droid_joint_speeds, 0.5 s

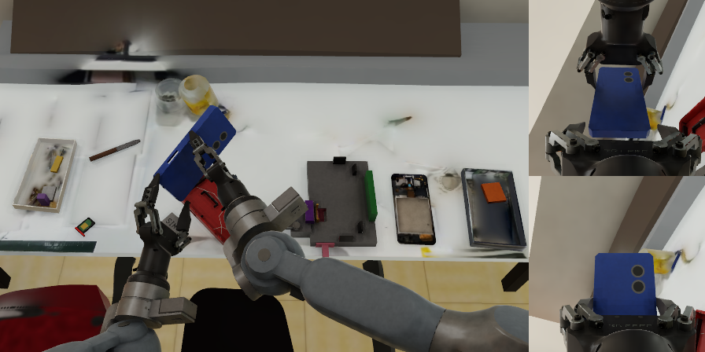R joints -7 75 -52 73 129 31 9, 698 132 160, 87 45 -19, 0 -39 -92, 84. L joints 22 -43 54 -89 -5 19 -52, 623 183 135, 99 -13 5, 0 -39 -92, 99. Camera 113 15 965, 54 0 -84, 1 -100 0

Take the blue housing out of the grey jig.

[0.00, 0.00, 0.00, 0.00, 0.00, 0.00, 0.00, 0.59, -0.02, -0.03, -0.01, 0.04, -0.02, 0.00, 0.02, 0.42]
